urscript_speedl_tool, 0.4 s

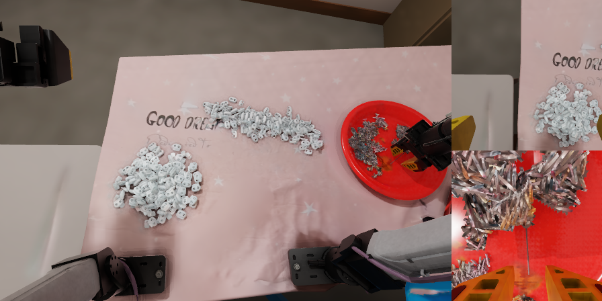R 457 539 188, -1 100 -2, 55 -1 -83, 24. L -256 263 207, 0 90 45, 100 -2 4, 94. Camera 570, 4 94 35, 100 -4 0

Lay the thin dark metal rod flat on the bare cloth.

speedl(in_tool([-0.001, 0.001, 0.021, 0.00, -0.01, 0.01]), a=5) # right
rq_move(193) # right
speedl(in_tool([0.000, 0.000, 0.000, 0.00, 0.00, 0.00]), a=5) # left
rq_move(0) # left
